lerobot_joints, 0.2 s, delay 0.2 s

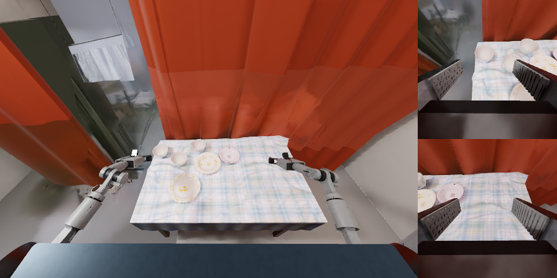R joints -98 96 111 -99 25 44 -13, 609 -424 272, 75 1 -66, 2 -100 0, 81. L joints 74 104 -93 -80 9 42 -18, 619 421 287, 77 -3 -64, -3 -100 1, 81. Torso joints 360. Base. Camera 59 2 1000, 71 1 -71, 0 -100 -1
{"right_j1.pos": -97.6, "right_j2.pos": 96.4, "right_j3.pos": 111.1, "right_j4.pos": -98.7, "right_j5.pos": 25.1, "right_j6.pos": 44.0, "right_j7.pos": -12.7, "right_grip.pos": 100, "left_j1.pos": 73.9, "left_j2.pos": 103.6, "left_j3.pos": -93.3, "left_j4.pos": -80.2, "left_j5.pos": 8.6, "left_j6.pos": 42.3, "left_j7.pos": -17.9, "left_grip.pos": 100, "t1.pos": 360.0, "forward.pos": 0.0, "left.pos": 0.0, "turn_left.pos": 0.0}

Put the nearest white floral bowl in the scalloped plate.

{"right_j1.pos": -97.6, "right_j2.pos": 96.4, "right_j3.pos": 111.1, "right_j4.pos": -98.7, "right_j5.pos": 25.1, "right_j6.pos": 44.0, "right_j7.pos": -12.7, "right_grip.pos": 100, "left_j1.pos": 73.9, "left_j2.pos": 103.6, "left_j3.pos": -93.3, "left_j4.pos": -80.2, "left_j5.pos": 8.6, "left_j6.pos": 42.3, "left_j7.pos": -17.9, "left_grip.pos": 100, "t1.pos": 360.0, "forward.pos": 18.9, "left.pos": -6.1, "turn_left.pos": 0.0}
